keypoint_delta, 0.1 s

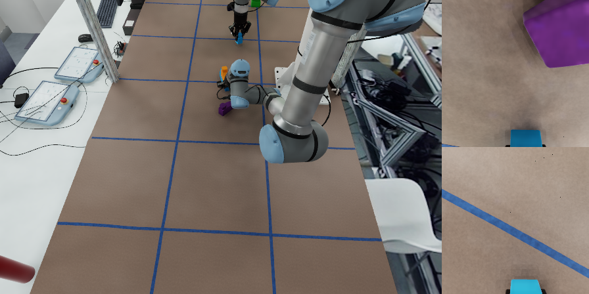R 114 951 1448, 0 100 0, 91 0 42, 32. L 40 968 1056, -15 82 56, -96 0 -26, 32. Camera 993, 0 82 57, 100 -1 0

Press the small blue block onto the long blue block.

R486429468529501514472501487 L500500500530500508469500491
